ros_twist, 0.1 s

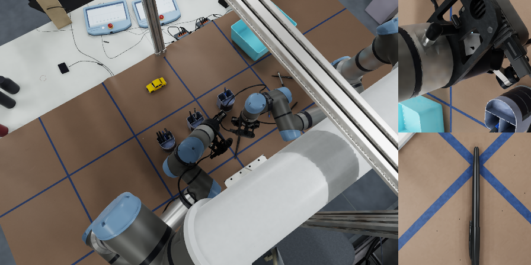R 285 -91 122, 0 0 -100, 73 68 0, 32. L 336 39 363, 33 -67 -67, 1 71 -70, 32. Camera 61 329 1361, 25 -17 -95, -56 -83 0

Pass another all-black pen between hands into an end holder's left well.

right_twist: {linear: {x: -0.025, y: 0.025, z: -0.037}, angular: {x: 0.00, y: 0.00, z: 0.00}}
right_gripper: {position: 0.032}
left_twist: {linear: {x: 0.000, y: 0.000, z: 0.000}, angular: {x: 0.00, y: 0.00, z: 0.00}}
left_gripper: {position: 0.032}
